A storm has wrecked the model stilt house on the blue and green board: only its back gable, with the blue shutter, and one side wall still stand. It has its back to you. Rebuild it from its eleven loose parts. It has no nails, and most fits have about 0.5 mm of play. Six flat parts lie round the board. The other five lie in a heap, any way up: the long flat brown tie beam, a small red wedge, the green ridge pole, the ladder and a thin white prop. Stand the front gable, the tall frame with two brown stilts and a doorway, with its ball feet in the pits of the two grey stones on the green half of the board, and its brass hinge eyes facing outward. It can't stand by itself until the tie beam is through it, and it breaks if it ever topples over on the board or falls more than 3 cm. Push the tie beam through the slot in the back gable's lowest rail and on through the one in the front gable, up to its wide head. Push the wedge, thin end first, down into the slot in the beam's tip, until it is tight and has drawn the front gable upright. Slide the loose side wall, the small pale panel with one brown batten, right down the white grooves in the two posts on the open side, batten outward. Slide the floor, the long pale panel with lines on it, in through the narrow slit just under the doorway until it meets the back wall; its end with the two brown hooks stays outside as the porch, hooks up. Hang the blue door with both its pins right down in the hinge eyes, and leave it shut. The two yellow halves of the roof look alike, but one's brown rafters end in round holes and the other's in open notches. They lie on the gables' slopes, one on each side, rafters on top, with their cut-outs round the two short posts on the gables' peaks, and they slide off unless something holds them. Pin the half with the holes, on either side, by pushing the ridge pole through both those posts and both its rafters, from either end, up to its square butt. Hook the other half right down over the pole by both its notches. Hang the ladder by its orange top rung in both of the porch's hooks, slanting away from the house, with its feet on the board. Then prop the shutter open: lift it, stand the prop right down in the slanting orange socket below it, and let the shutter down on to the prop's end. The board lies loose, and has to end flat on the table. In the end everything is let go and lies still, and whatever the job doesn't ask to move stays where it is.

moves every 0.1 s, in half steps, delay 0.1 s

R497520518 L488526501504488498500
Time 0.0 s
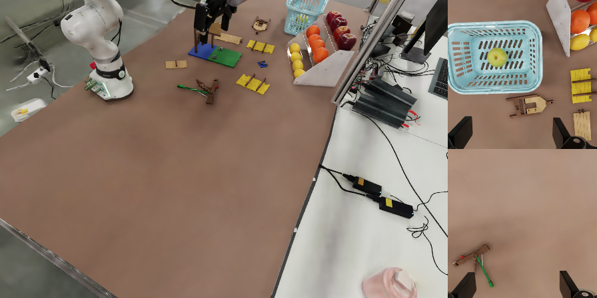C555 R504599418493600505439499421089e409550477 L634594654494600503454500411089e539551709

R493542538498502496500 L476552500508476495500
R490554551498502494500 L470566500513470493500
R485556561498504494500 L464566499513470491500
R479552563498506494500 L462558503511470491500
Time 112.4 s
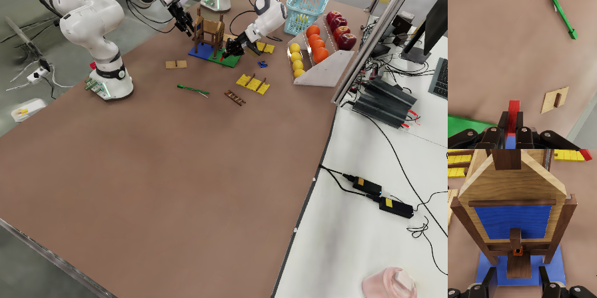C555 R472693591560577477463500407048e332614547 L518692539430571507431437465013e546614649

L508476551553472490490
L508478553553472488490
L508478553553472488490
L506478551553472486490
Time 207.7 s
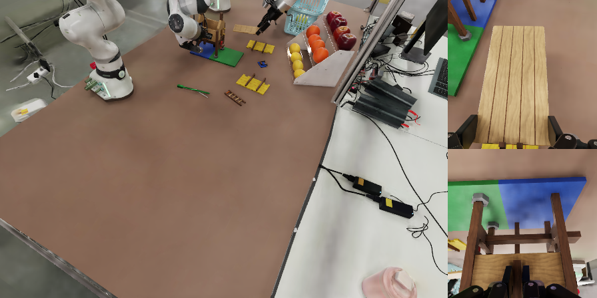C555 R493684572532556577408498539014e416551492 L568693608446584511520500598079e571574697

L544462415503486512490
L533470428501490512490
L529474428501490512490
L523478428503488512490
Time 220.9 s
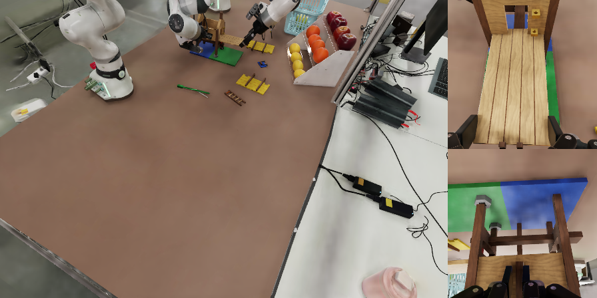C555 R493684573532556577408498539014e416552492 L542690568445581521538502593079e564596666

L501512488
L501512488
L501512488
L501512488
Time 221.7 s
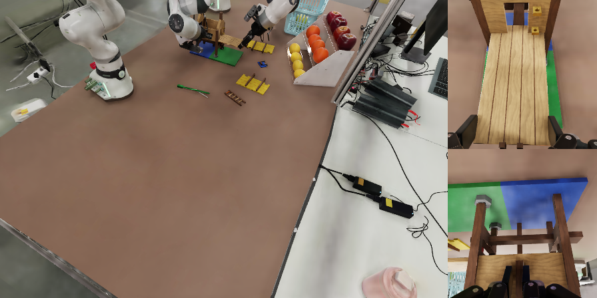C555 R493684573532556577408498539014e416552492 L541692567446581523540500592079e563598664

L511498493
L507498492
L502498494
L500498494
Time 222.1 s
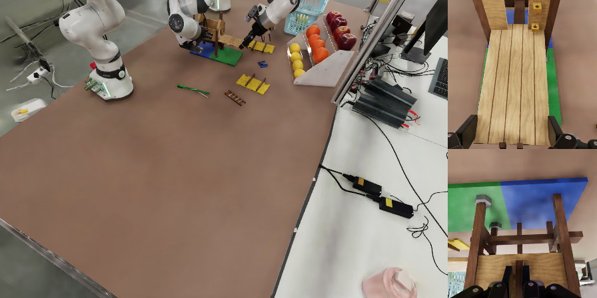C555 R493684573532556577408498539014e416552492 L542692567447582523538499592079e563598664

L500498494
L500498494
L498498494
L498498494
L498498496
L498498496
L496498496
L496498496
L496498496
L496498498
L496500498
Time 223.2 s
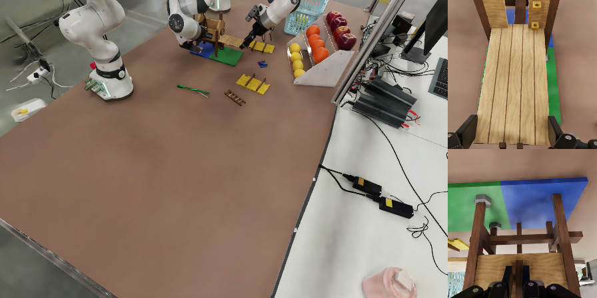C555 R493684573532556577408498539014e416552492 L543692566447582522538500593079e563598664

L496500500
L496500502
L496500502
L489500507
L485500513
L483500515500498500490
L477498516
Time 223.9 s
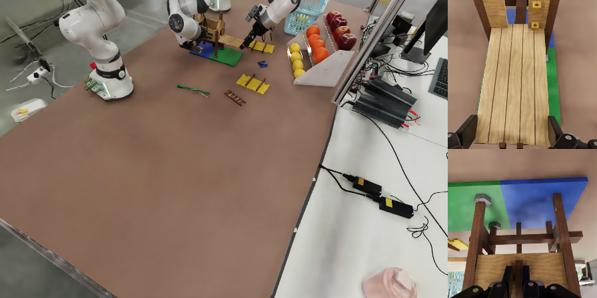C555 R493684573532556577408498539014e416552492 L543692566446582520537501593079e564598665

L473496518
L466494520
L465494517
L462496519
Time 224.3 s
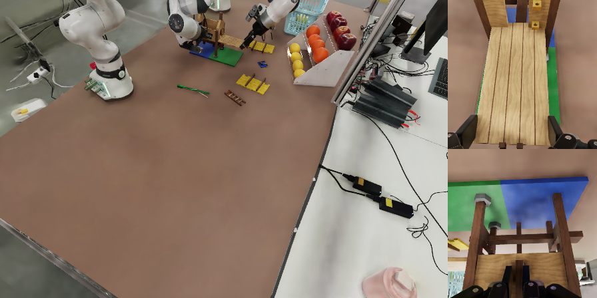C555 R493684573532556577408498539014e416552492 L543692567447583519535501594079e564596666

L460496519
L460496519504504502490
L460496519504504504490
L460496519504504504490
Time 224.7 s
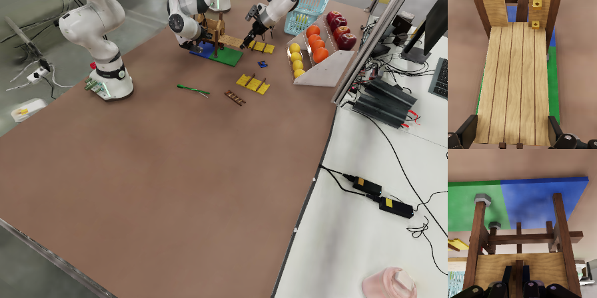C555 R493684573532556577408498539014e416551492 L543692567447583518535502594079e565595667

L461496517504504504490
L461496517504506504490
L461496517504506504490
L461494517506506504490
L461494517506506504490
L461494517506506504490
L461494517506506504490
L461494517506506504490
L461494517506506504490
L461494517506506504490
L500500500500500500490
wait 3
L496496494500504498490
L493494487500506498490
L491494487500506498490
L491494489500506498490
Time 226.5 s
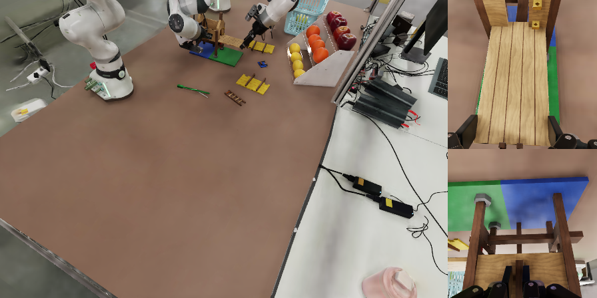C555 R493684572532556576408498539014e416551492 L543692567448583518535502594079e564595667

L491496491502506498490
L492496495
L486498499
L482498505
L482498505
L475498506
L469498510
L465498511
L461498513
L459498513
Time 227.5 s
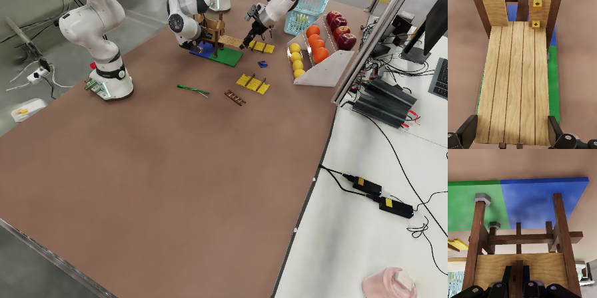C555 R493684572532556576408498539014e416551492 L542692566449584518535502594079e564595667

L459498513
L459498515
L461498515
L461498515504504502490
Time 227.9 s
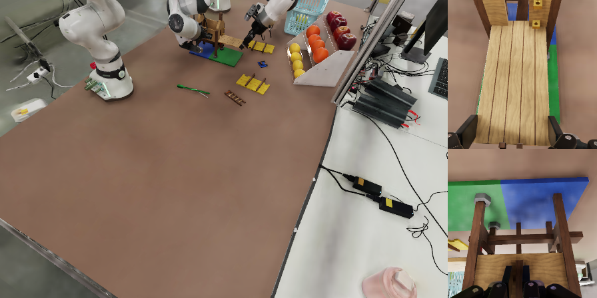C555 R493684572532556576408498539014e416551492 L542692566450585517535502594079e564594667

L461498515504504502490
L461498515504504502490
L461498515504504502490
L461498515504504504490
L461498515504504504490
L461498515504504504490
L461498515504504504490
L461498515504504504490
L461498515504504504490
L500500500500500500490
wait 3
L496500496500502500490
L493498489502506500490
L493498489
L491498489
L491498491
L490500493
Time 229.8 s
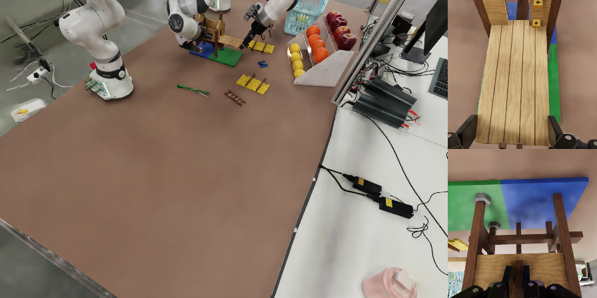C555 R493684572532556576408498539014e416551492 L542692566450585517536502593079e563594667

L486500497
L480500501
L480500501
L474500504
L469500506
L463500507
L461500509
L459500511
L461498509
L461498509
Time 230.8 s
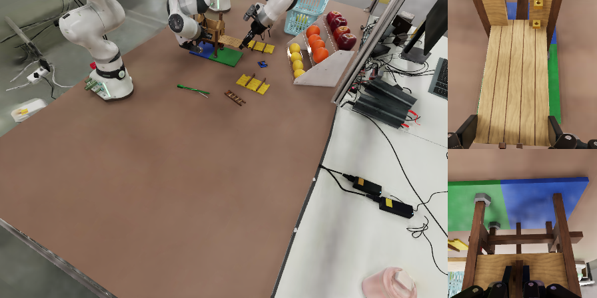C555 R493684572532556576408498539014e416551492 L542692566451585517536502593079e563594667

L463500509
L463500509
L463500509
L463500509
L463500509
L463500509
L463500509
L463500509
L463500509
L463500509
L463500509
L471500508502502500490
L477500506
L480500504
L473500508
L467500510
L463500513
L461500513
L457500515
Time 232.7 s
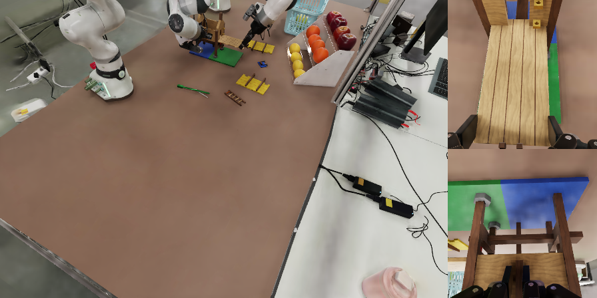C555 R493684572532556576408498539014e416551492 L542692566451586517536502593079e563593667

L455500515
L455500515
L455500515
L455500515504504502490
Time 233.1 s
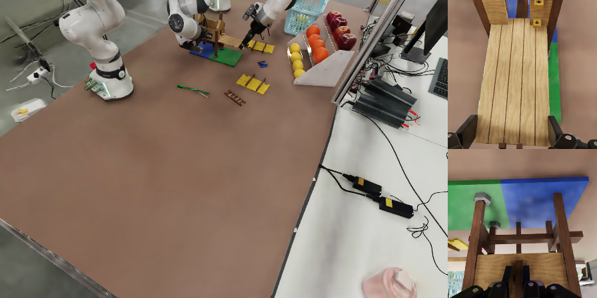C555 R493684573532556577408498539014e416551492 L542692566452586516536503593079e563592667

L455500515504504502490
L455500515504504502490
L455500515506504504490
L455500515506502504490
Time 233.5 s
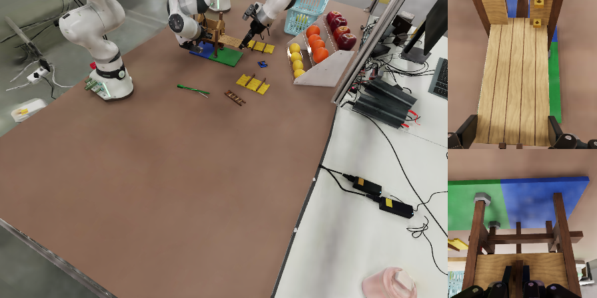C555 R493684573532556577408498539014e416551492 L542692566452586516536503593079e563592668

L455500515506502504490
L459498513504502504490
L471496510
L481494507
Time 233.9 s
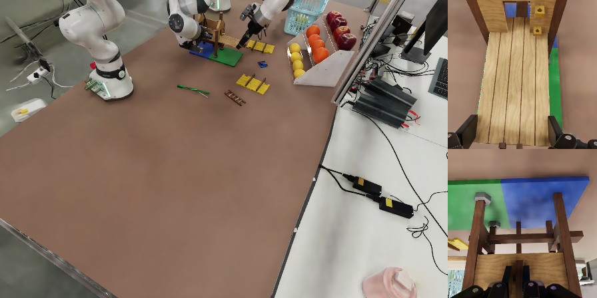C555 R493684573532556577408498539014e416551492 L538693567451586517537502593079e563592668

L490492503
L492492501
L494492502
L496492500
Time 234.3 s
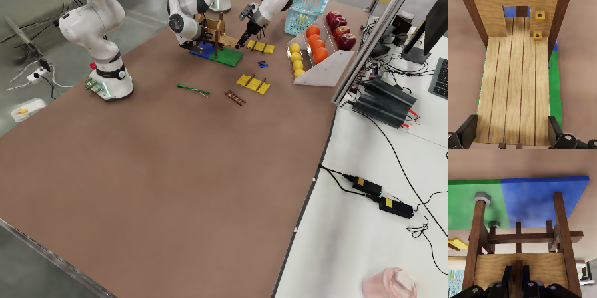C555 R493684573532556577408498539014e416551492 L537693568451585518537502593079e563591668

L496494500
L496494500
L496496500
hold
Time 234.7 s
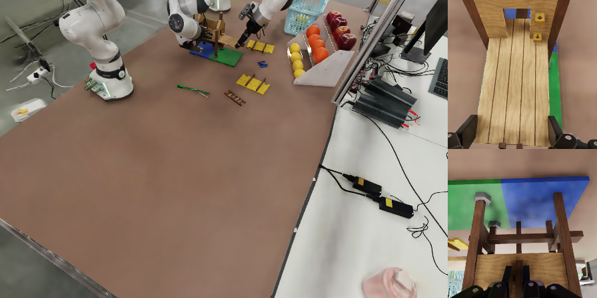C555 R493684573532556577408498539014e416551492 L536692568451585518537502593079e562591668

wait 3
L490500505
L481500509500498500490
L475500512
L473500514
L475500512
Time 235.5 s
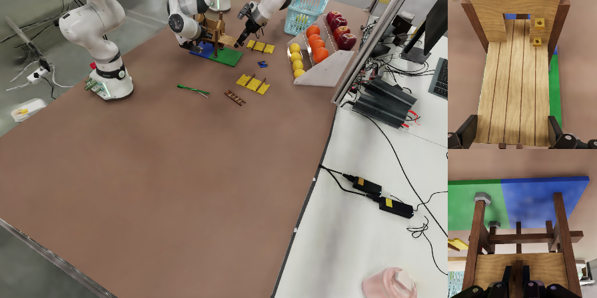C555 R493684573532556577408498539014e416551492 L535692568451586518537502593079e562590668

L477502510
L479502510
L477504510
L479504510
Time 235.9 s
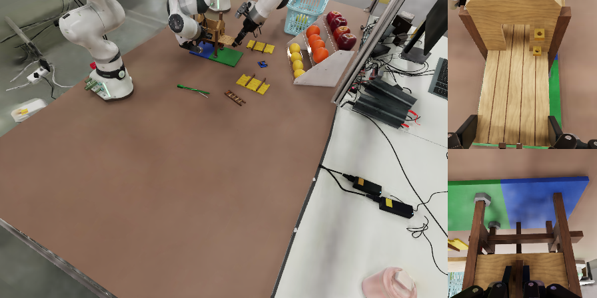C555 R493684572532556577408498539014e416551492 L532692570451586517536502593079e562587669

L483504509
L485504507
L492502505
L494502504
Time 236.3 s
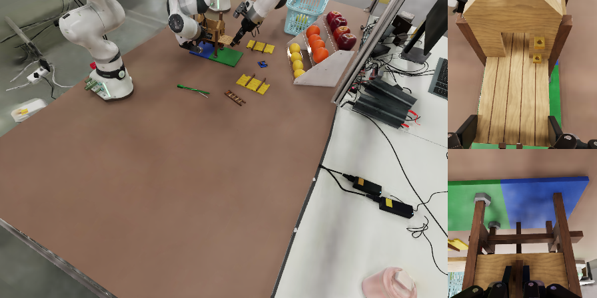C555 R493684572532556577408498539014e416551492 L530692571451586517536502593079e561587670

L496502502
L496502502
hold
hold
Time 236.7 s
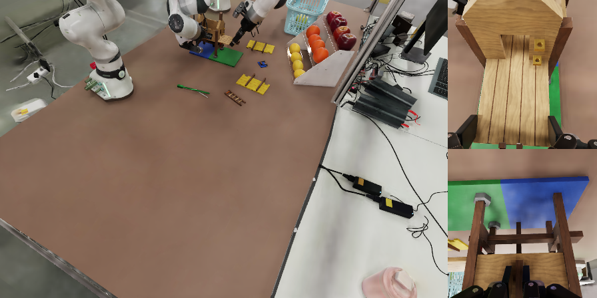C555 R493684572532556577408498539014e416551492 L529692571451586517536502593079e561586670

hold
L504502498
L506502498
L506502498
L496502502
L484502505
L475502508
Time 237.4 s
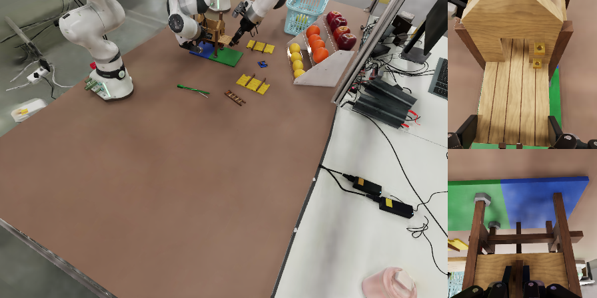C555 R493684572532556577408498539014e416551492 L528692571451585517536502593079e561586670

L471502510
L471502512500500500490
L473500510
L477500508
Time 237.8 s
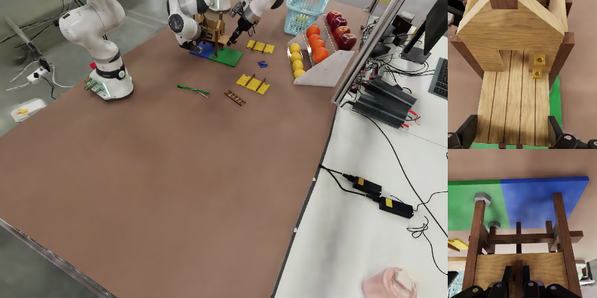C555 R493684572532556577408498539014e416551492 L524692573450585518536502593079e561585671

L479500508500500502490
L479502508
L479502506500500504490
L481502507
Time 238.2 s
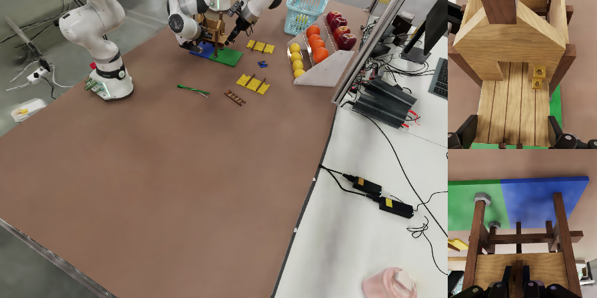C555 R493684573532556577408498539014e416551492 L522692574449584518536502593079e561585671

L484502505
L488502503
L490502503
L490502503
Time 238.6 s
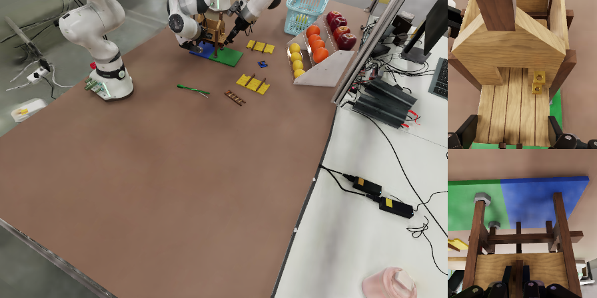C555 R493684573532556577408498539014e416551492 L521692574449584517536503593079e562584672

L490502503
L490502501
L490502501
L490502501
L490502501
L490502501
L490502501
L490502501
L492502501
L492502501
L494502502
L496502502
L490502503502502502490
L486502505
L484502505
L481502507
L481502507
L481502507
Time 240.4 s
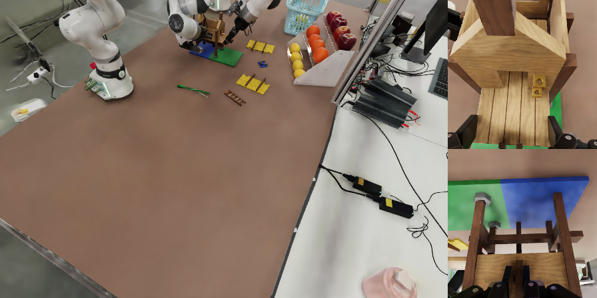C555 R493684573532556577408498539014e416551492 L519692575448583518536502593079e562584672

L488502503
L492502501
L494502502
L494500502
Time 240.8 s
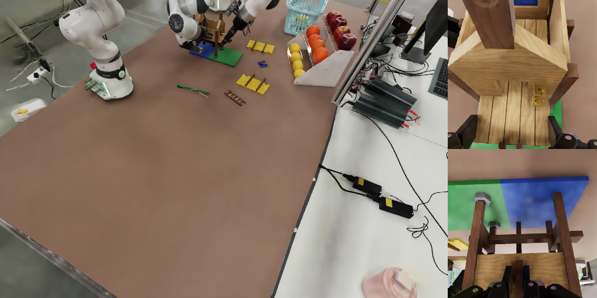C555 R493684573532556577408498539014e416551492 L518692576448583518536502593079e561584672

L494500502
L494500502
L490500503
L488500505
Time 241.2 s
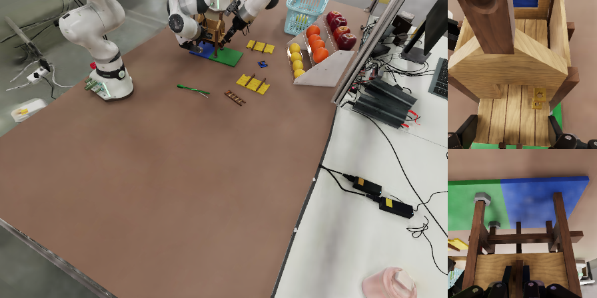C555 R493684573532556577408498539014e416551492 L517692576448583518536502593079e561584672

L488500505
L490500503
L492500503
L492500503
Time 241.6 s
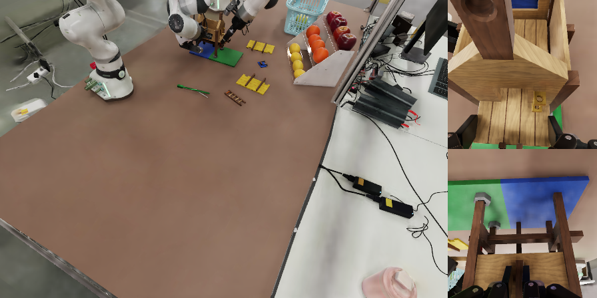C555 R493684573532556577408498539014e416551492 L517692576448584518536502593079e561583672

L492500503
L492500503
L492500503
L492500503
L492500503
L492500503
L492500503
L492500503
L492500503
L492500503
L490500503500502498490
L490500505
L488500505
L488500505498500498490
L486500505
L486500505500502496490
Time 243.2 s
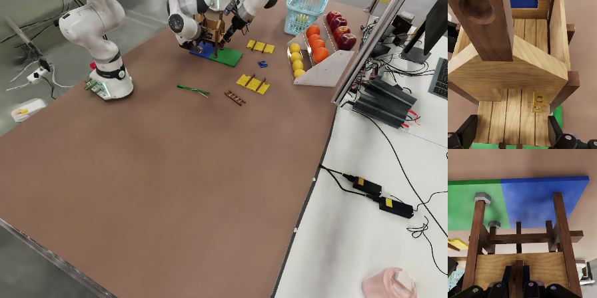C555 R493684573532556577408498539014e416551492 L517692576449584517536503593079e561582673

L483500507
L481502507
L481502507
L481502507
L481502507
L481502507
L481502507
L481502507
L481502507
L481502507
L481502507
L481502507
L481502507
L481502507
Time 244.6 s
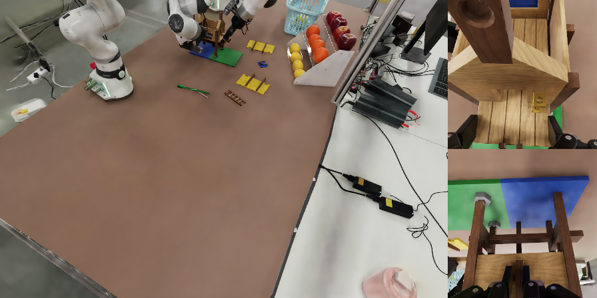C555 R493684573532556577408498539014e416551492 L517692576449585517536503593079e560582673

L481502507
L488502503502506500490
L492502499504510502490
L496502498504514502490
L496502498504514502490
L496502498504514502490
L498502498502514502490
L502502498502512502490
L500502498502510502490
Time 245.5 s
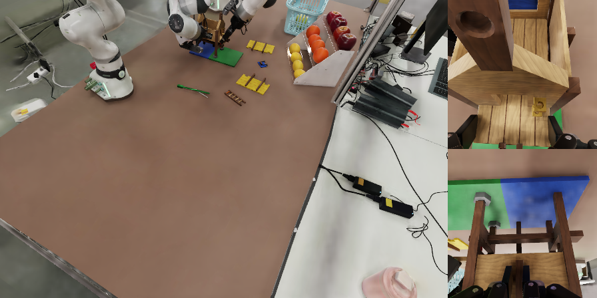C555 R493684573532556577408498539014e416551492 L516692577449584518537503593079e560582673

L500502498500510500490
L500502500500504500490
L500502500500500500490
hold
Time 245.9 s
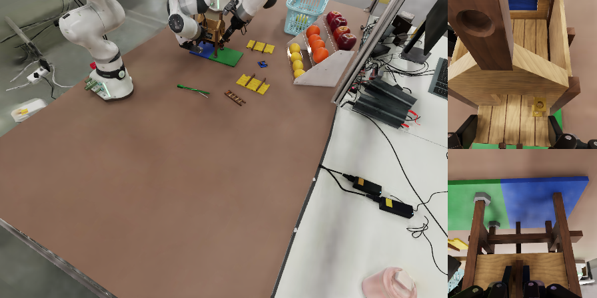C555 R493684573532556577408498539014e416551492 L515692577449584519538502593079e560583672

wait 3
L498502502
hold
L496502502
L492502503498500498490
L494502504
L494502504
L494502504
L494502504
L494502504
L494502504
L494502504
L494502504
L494502504
L494502504
L494502504
L494502504
L494502504
R500500500 L496500502
R500500502 L498500500500500500490
R500500502500500500516 L498500500500500500514
R500500502500500500516 L498500500500500500510
R500500502500500500513 L498500500500500500510
R492504501 L504502500
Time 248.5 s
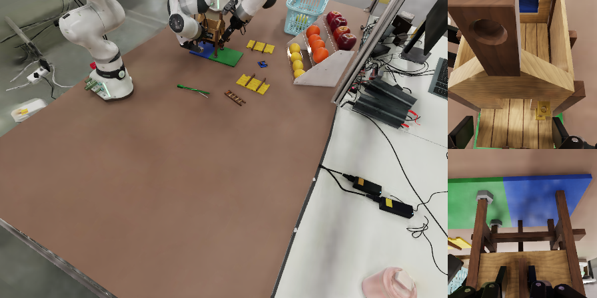C555 R494683573533555577408499540030e416551492 L514692577449584519539502592090e560583672

R488506501 L512502501
R488506501 L512502501
R488506501 L512502501
R488506501 L512502501
R488506501 L512502501
R488506501 L510502501
R488506501 L508500503
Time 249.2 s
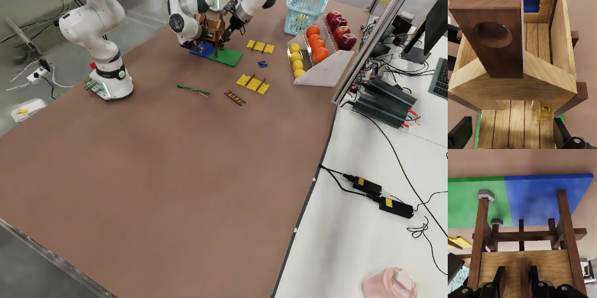C555 R494683573533555577408498540030e416551492 L514692576449584519538503592089e560583672

R486502495 L508494503
R483496489 L508488501
R480488478 L512476497
R480480466 L516464497
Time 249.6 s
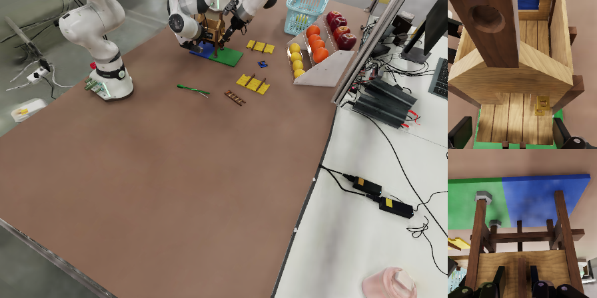C555 R493683573532555577408498540030e415551493 L516692576449584518537503593089e560583672

R479474452 L520456497
R478472440 L524450504
R482480445492500499500 L517458509504504498500
R487488453492500499500 L511468513504506498500
